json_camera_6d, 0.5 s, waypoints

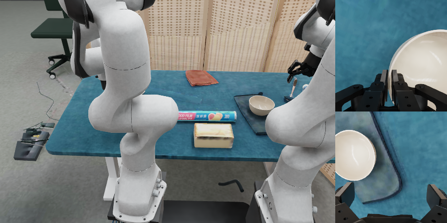R 572 -117 1136, -20 72 66, 93 35 -9, 85. L -228 -7 1152, 9 88 47, 40 40 -82, 5. Camera 821, 0 -78 -62
{"right": {"position": [0.572, -0.117, 1.136], "rotation": [0.296, -0.601, 0.743, 0.934, 0.346, -0.092], "gripper": 0.085}, "left": {"position": [-0.228, -0.007, 1.152], "rotation": [0.911, -0.265, 0.315, 0.401, 0.402, -0.823], "gripper": 0.005}}

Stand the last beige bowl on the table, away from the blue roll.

{"right": {"position": [0.570, -0.115, 1.136], "rotation": [0.298, -0.603, 0.740, 0.934, 0.344, -0.096], "gripper": 0.085}, "left": {"position": [-0.228, 0.033, 1.176], "rotation": [0.918, -0.246, 0.311, 0.388, 0.398, -0.831], "gripper": 0.000}}
